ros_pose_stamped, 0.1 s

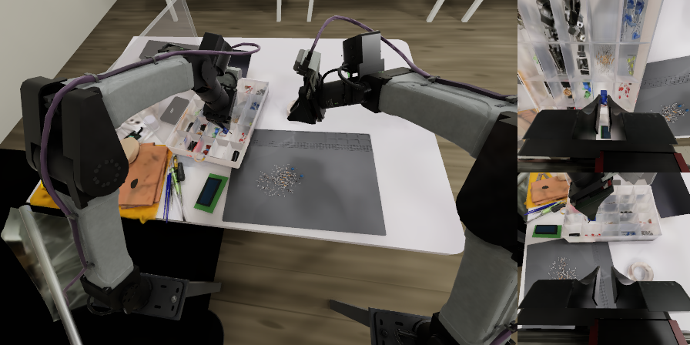R 471 -7 123, 16 89 -43, 98 -18 0, 22. L 466 188 63, 37 -6 -93, -17 -99 -1, 13. Camera 62 2 564, 45 12 -89, 13 -99 -7
right_pose: {position: {x: 0.4714, y: -0.0067, z: 0.1229}, orientation: {x: -0.650, y: -0.542, z: -0.409, w: 0.342}}
right_gripper: {position: 0.0221}
left_pose: {position: {x: 0.4660, y: 0.1884, z: 0.0634}, orientation: {x: 0.978, y: -0.084, z: 0.192, w: 0.013}}
left_gripper: {position: 0.0126}

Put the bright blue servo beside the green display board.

right_pose: {position: {x: 0.4713, y: -0.0067, z: 0.1229}, orientation: {x: -0.650, y: -0.541, z: -0.410, w: 0.342}}
right_gripper: {position: 0.0216}
left_pose: {position: {x: 0.4591, y: 0.1900, z: 0.0960}, orientation: {x: 0.977, y: -0.080, z: 0.199, w: 0.013}}
left_gripper: {position: 0.0000}
